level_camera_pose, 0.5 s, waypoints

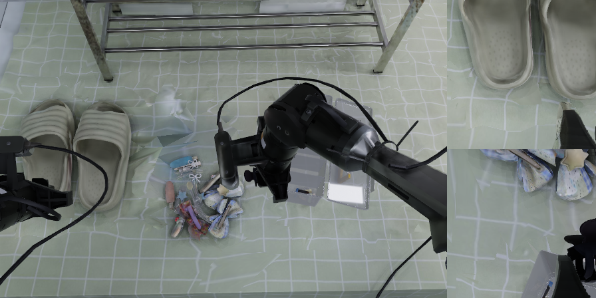R 70 640 277, -8 99 9, -16 -10 98, 30. L -288 593 226, -1 86 51, 100 -1 2, 20. Camera 761, 0 89 45, 100 0 0
R517660319492599509484490598030 L428648306499586551600499502020

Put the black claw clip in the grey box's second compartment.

R534660326495600507512494599026 L428648306499586550600499502019
